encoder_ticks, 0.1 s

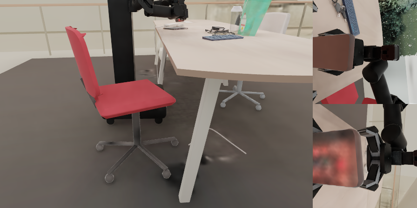R joints 17 -24 15 -112 -3 -6 68, 241 -11 131, -2 98 -21, 100 4 9, 72. L joints 26 25 -4 -131 0 8 -71, 236 47 178, 6 -95 -31, -100 -3 -9, 107. Camera 17 -1898 202, 1 91 -41, 100 -2 -1
2246,1778,2224,771,2017,1976,2820,72,2349,2330,2004,552,2045,2141,1244,107

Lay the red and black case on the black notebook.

2245,1778,2224,771,2017,1976,2820,31,2332,2315,1958,547,2012,2165,1263,107
